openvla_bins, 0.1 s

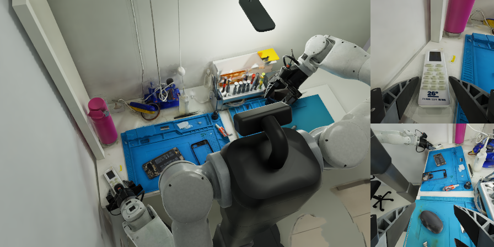R 343 -85 1191, -60 71 37, -33 -64 69, 73. L -268 256 1213, -46 -26 85, 82 -50 29, 58. Camera 1168, 0 -54 -84

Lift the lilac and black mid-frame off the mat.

128 128 128 128 128 128 237 128 128 128 128 128 128 187
